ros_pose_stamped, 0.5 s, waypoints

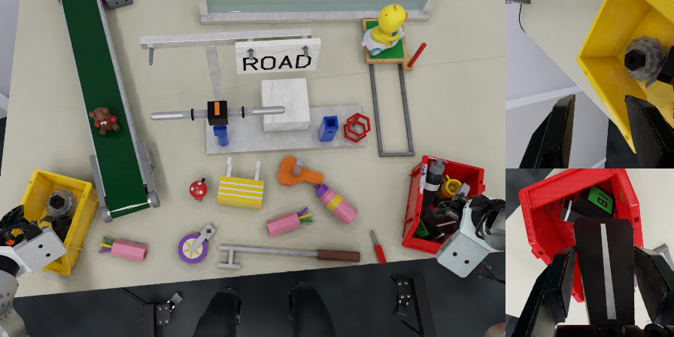R 248 -324 119, 13 5 -99, 55 83 12, 44. L 262 394 124, 80 7 -60, -57 -24 -78, 36. Camera 138 14 821, 28 0 -96, -2 -100 0
right_pose: {position: {x: 0.2483, y: -0.3239, z: 0.1187}, orientation: {x: 0.290, y: 0.954, z: 0.045, w: 0.052}}
right_gripper: {position: 0.0443}
left_pose: {position: {x: 0.2620, y: 0.3938, z: 0.1241}, orientation: {x: -0.714, y: 0.539, z: -0.333, w: 0.298}}
left_gripper: {position: 0.0364}

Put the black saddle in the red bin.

right_pose: {position: {x: 0.2435, y: -0.3296, z: 0.0945}, orientation: {x: 0.294, y: 0.954, z: 0.032, w: 0.043}}
right_gripper: {position: 0.0331}
left_gripper: {position: 0.0368}
